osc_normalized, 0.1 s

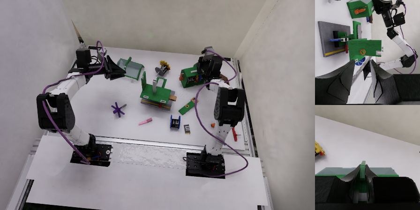R 572 -245 139, 90 34 -26, 35 -94 0, 8. L 378 177 228, 47 -83 -28, -8 -36 93, 33. Camera -161 -50 922, 47 3 -88, 10 -99 2

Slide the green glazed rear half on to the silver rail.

[0.003, 0.006, 0.008, -0.001, 0.031, -0.018, 1.00, 0.000, 0.000, 0.000, 0.000, 0.000, 0.000, 0.22]
